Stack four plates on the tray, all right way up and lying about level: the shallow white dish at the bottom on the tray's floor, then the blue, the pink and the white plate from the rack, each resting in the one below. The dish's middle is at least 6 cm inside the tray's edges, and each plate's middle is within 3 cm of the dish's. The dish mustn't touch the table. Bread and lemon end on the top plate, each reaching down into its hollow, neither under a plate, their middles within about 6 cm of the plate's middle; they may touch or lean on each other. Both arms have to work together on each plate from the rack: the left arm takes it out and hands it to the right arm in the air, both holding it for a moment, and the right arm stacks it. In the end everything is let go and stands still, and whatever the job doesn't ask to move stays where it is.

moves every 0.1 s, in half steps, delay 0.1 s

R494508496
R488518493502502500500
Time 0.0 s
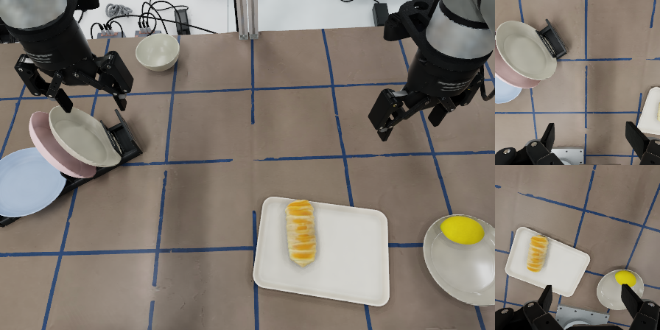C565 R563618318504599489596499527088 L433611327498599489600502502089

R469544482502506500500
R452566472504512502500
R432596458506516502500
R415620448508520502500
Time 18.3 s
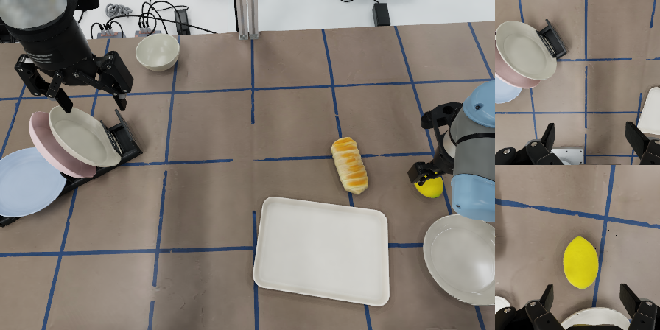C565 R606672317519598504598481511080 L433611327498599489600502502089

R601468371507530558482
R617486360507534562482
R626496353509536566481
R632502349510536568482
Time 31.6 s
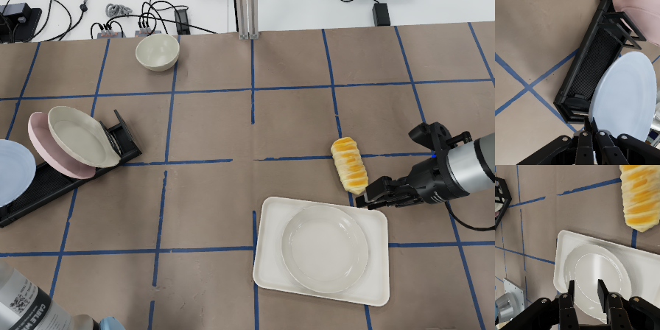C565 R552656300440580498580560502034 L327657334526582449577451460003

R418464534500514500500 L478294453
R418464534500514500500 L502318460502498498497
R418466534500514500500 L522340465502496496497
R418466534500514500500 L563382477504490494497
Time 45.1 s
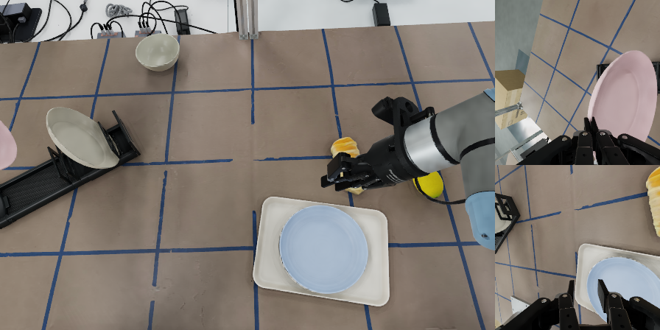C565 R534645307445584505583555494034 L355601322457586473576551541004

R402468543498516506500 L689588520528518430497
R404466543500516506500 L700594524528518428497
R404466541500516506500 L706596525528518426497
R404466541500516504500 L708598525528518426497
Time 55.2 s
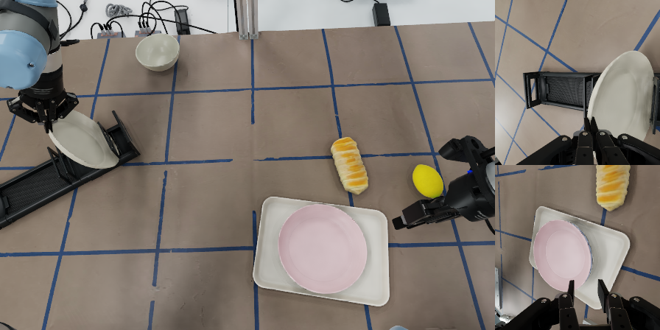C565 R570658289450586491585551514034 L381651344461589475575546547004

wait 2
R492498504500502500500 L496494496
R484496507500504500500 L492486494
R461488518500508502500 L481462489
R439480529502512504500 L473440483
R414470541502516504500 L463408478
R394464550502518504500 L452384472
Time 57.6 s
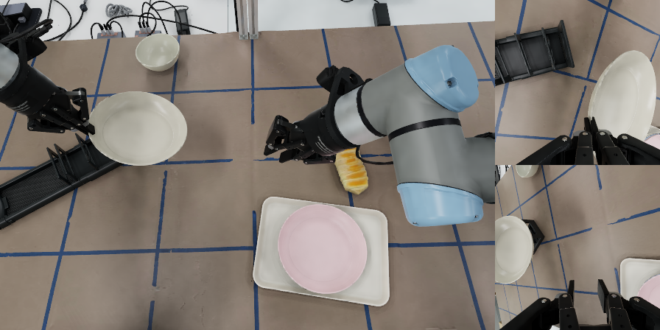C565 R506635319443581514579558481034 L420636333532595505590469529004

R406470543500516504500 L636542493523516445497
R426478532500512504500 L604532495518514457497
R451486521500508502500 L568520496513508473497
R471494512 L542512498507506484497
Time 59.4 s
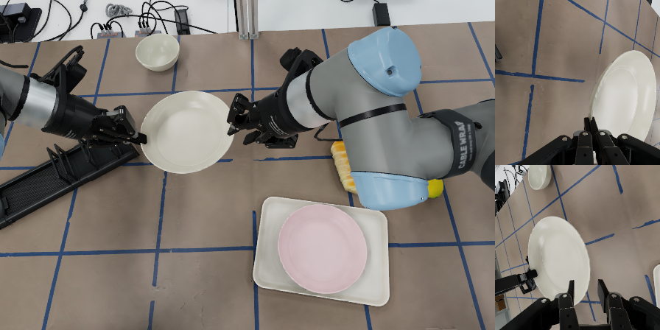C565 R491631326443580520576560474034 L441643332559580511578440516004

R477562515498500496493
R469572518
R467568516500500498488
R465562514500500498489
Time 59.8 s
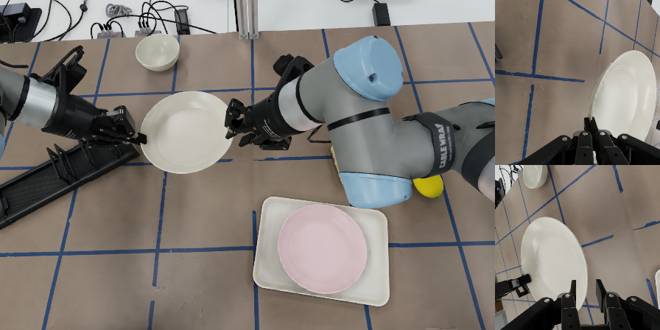C565 R489637328444581519576559474028 L441643332559580511578440516004

R474546509500500500477
R482530505500500500477
R490518503500500500482
R496510500500500500483
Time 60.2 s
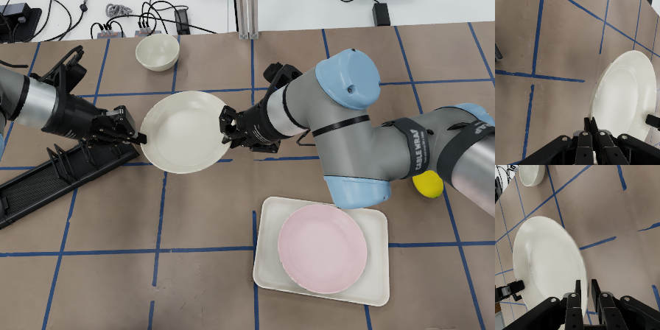C565 R486643330444581519577559474012 L441643332559580511578440516004

R498506498500500500494
R498504498498500500495
R498502498
hold
hold
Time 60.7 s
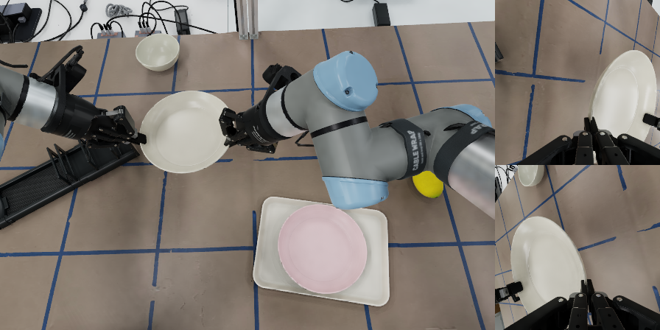C565 R486644330445581519577559474004 L441643332559580511579440516004

hold
hold
hold
L500500500500500500514
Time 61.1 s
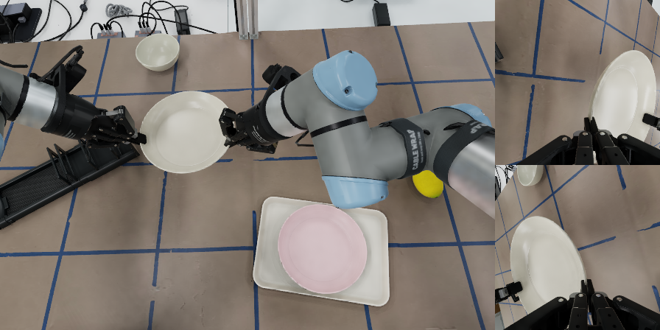C565 R486644330445581519577559474004 L441643332559580511579440516004

L500498500
L498496500500500500518
L496492500500500500518
L472462493500500500517
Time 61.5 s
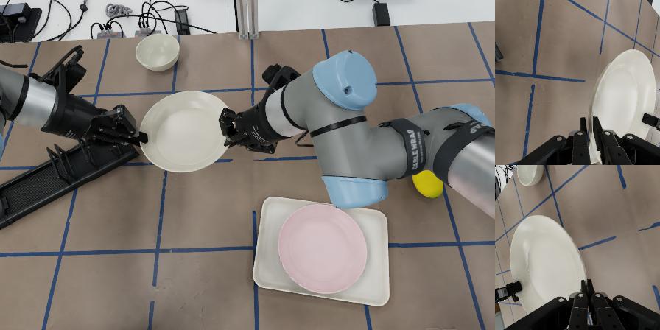C565 R485644330445581519577559474004 L441643332559580511579440516018

L447432489502500500513
R512502491500498500496 L415402482502500500522
R523506485500496500496 L391382476502500500521
R556514465500490498496 L370374471500500500534
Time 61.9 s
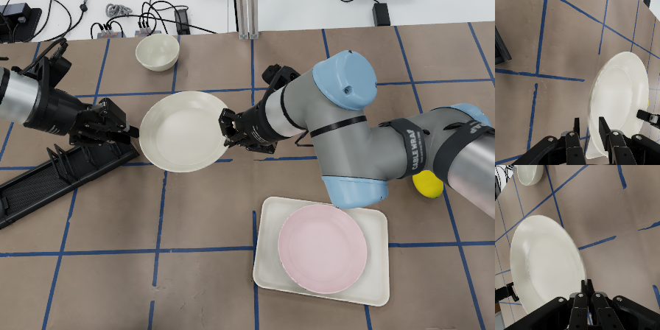C565 R485644330444581519577559474004 L436636331559580511578440516029

R589522447500484496496 L356372466500500500532
R626532427500476494496 L358386463500500500540
R653538410500470494496 L362398463500500500539
R671544399500466494496 L388422468500500500534
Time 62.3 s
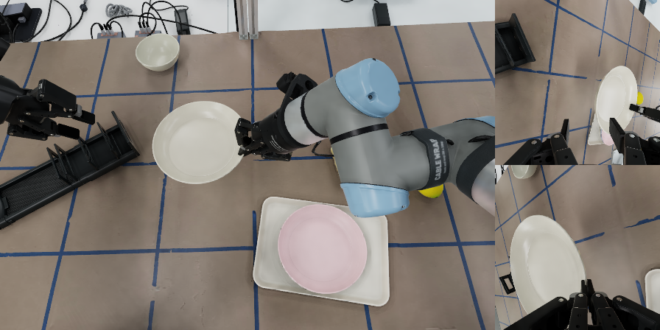C565 R497647323445582514580557480004 L417620327559580511578440516063

R680546390500464494496 L413442475500500500526
R684548386500464494496 L443462483500500500514
R686548384500464494496 L465478490500500500507
R686550384500464494496 L482488493
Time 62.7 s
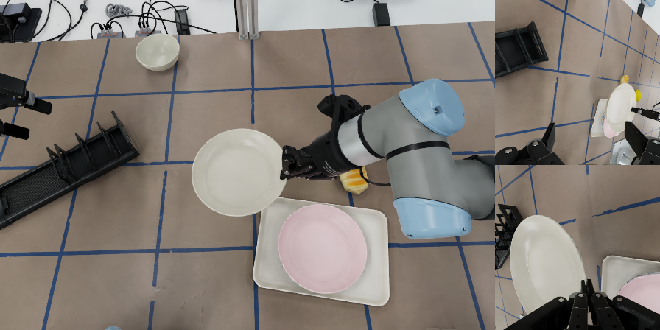C565 R516652312446584507583555490004 L408614324559580511578440516088

R686550384500462494496 L492496496
R676558391500464494496 L496498498
R665564397500466494496
R640580413500472496496
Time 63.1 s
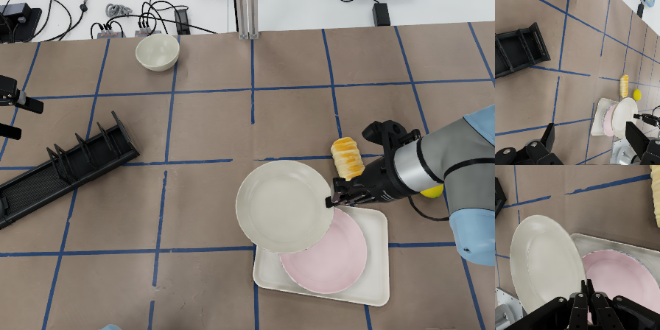C565 R539658299448585498585552503004 L407613324559580511578440516089

R616592426500476496496
R585606443500484498496
R560616459500488498496
R537606474500492500496
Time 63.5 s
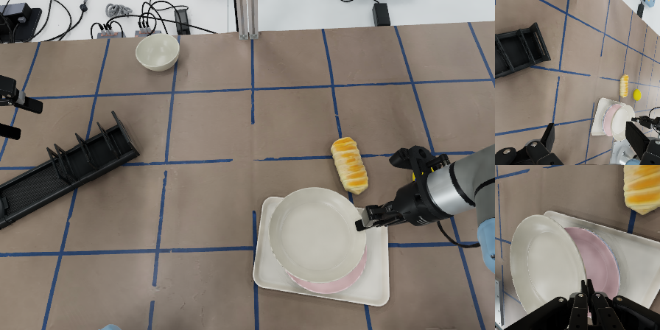C565 R553669290449586493585551511004 L406613324559580511578440516089

R521592485
R512568491
R506548494
R502530496
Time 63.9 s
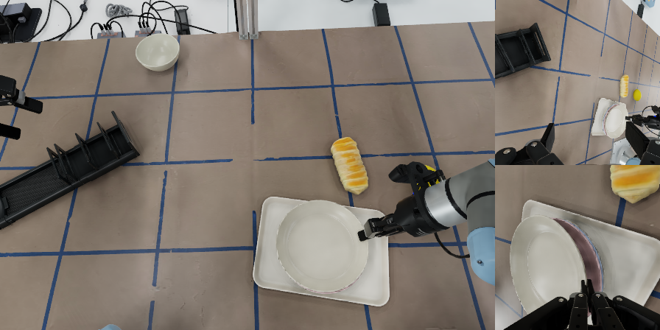C565 R557680288449586492585551514004 L406613324559580512578440516089

R502518496
R502510498
R502506498
hold
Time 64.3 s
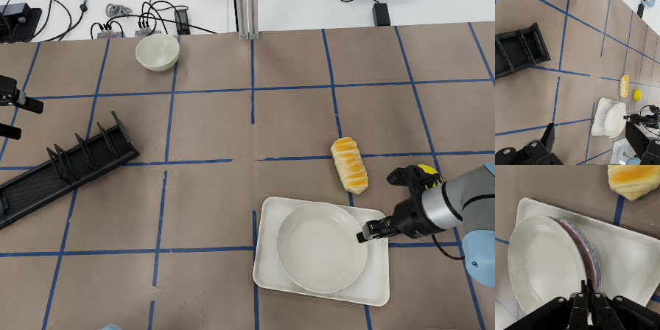C565 R557682288449586492585551514004 L406613324559580511578440516089

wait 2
R500500498
hold
R498496500500500498514
R496494500500500500508
R500482500500500500514
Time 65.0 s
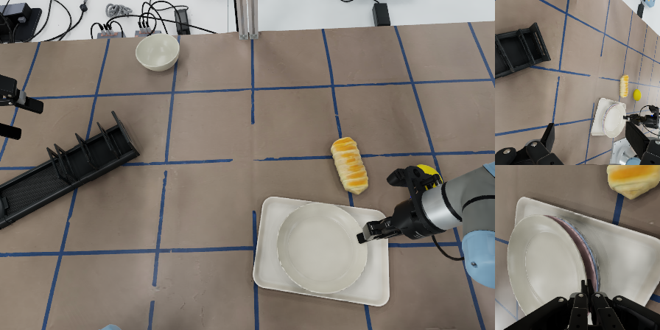C565 R557683288450586492585551514004 L407613324559580511578440516089

R504472502500500500514
R512448503500500500507
R522428507500500500509
R527402515502500498511
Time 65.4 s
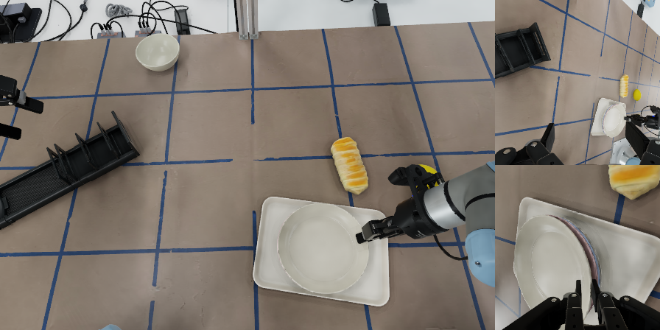C565 R557680287450586491585551514017 L407613324559580511578440516089

R529384522502500494510
R526386543503500488517
R523394563503500482516
R515428591505502472522
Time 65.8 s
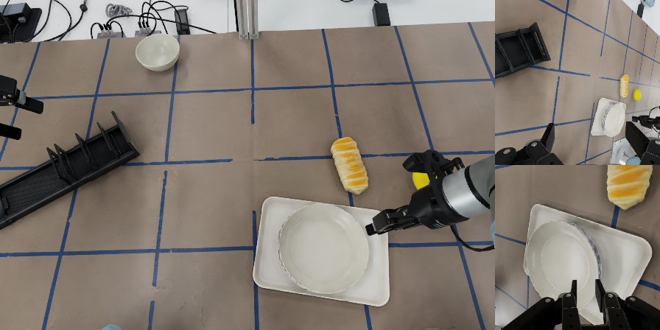C565 R561668290452587492586549514027 L407613324559580511578440516089

R508456616506502466522
R502496646508500458526
R495526669509500449526
R491550681509500445528
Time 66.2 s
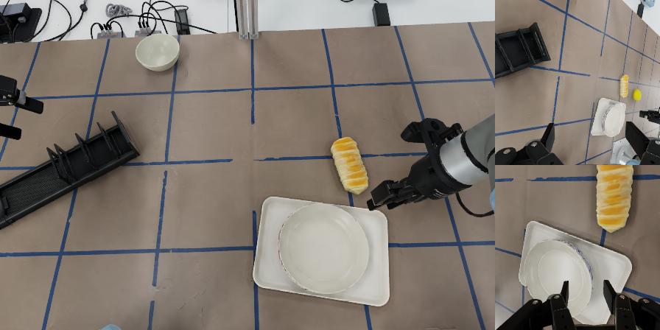C565 R563662305466594494593534515050 L407613324559580511578440516089

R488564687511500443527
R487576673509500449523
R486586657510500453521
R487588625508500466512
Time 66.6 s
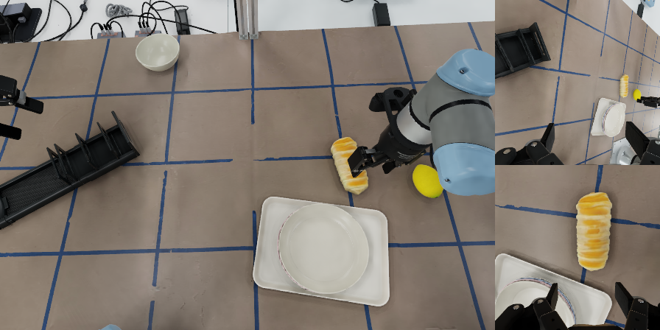C565 R562669324486599497598515516076 L407613324559580511578440516089

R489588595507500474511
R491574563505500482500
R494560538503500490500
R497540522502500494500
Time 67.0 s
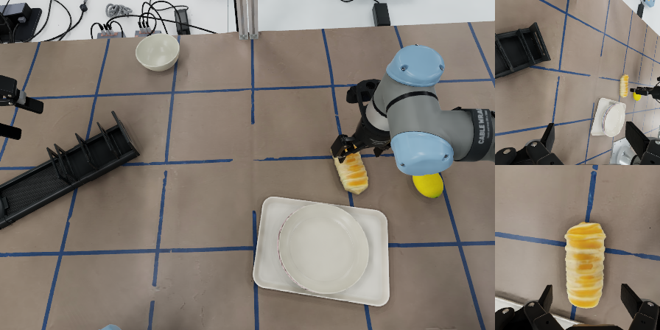C565 R561679336498600499599502516087 L407613324559580511578440516089

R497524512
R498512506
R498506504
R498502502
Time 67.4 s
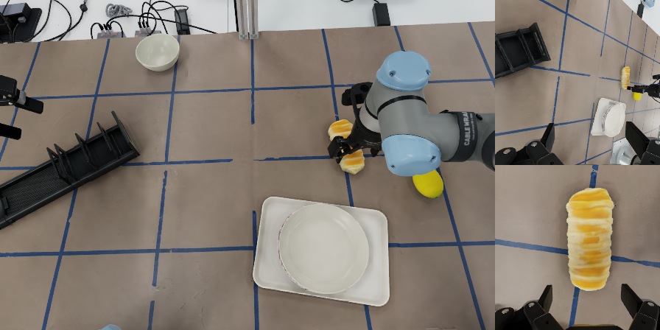C565 R561683338500600500599500516088 L407613324559580511578440516089

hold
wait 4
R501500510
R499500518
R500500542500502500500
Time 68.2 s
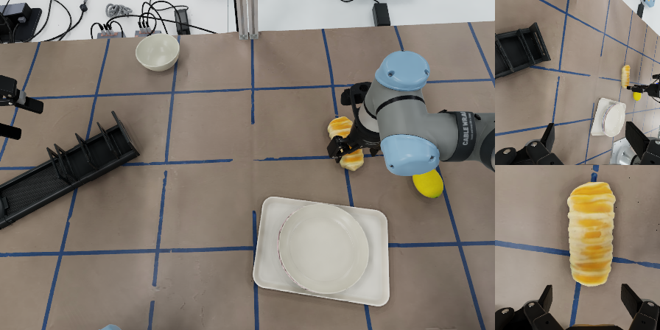C565 R561683338500600500599500516088 L407613324559580511578440516089

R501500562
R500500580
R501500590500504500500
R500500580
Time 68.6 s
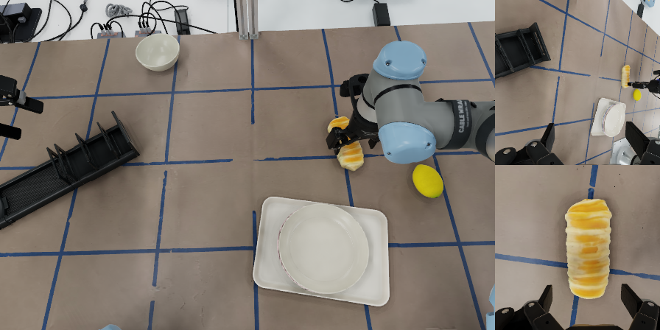C565 R561683346500600500599500515088 L407613324559580511578440516089

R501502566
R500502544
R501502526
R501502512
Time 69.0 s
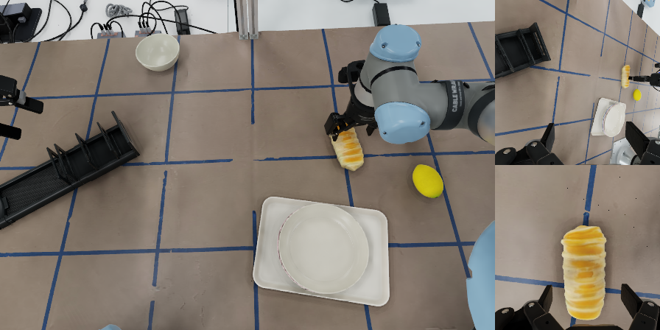C565 R561683353500600501599500514088 L407613324559580511578440516089

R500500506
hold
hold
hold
